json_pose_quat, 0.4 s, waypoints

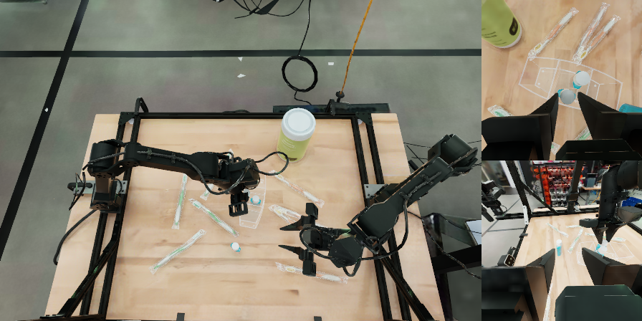R -141 -109 203, 12 89 -44, 99 -12 2, 39. L 21 -3 102, 5 -41 -91, -99 -12 0, 29. Camera -294 -10 1035, 42 2 -91, 2 -100 -2
{"right": {"position": [-0.141, -0.109, 0.203], "rotation": [0.343, -0.631, -0.568, -0.401], "gripper": 0.039}, "left": {"position": [0.021, -0.003, 0.102], "rotation": [0.138, 0.731, -0.650, 0.157], "gripper": 0.029}}

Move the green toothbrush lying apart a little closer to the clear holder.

{"right": {"rotation": [0.348, -0.632, -0.564, -0.402], "gripper": 0.040}, "left": {"position": [0.046, 0.022, 0.122], "rotation": [0.108, 0.801, -0.580, 0.101]}}
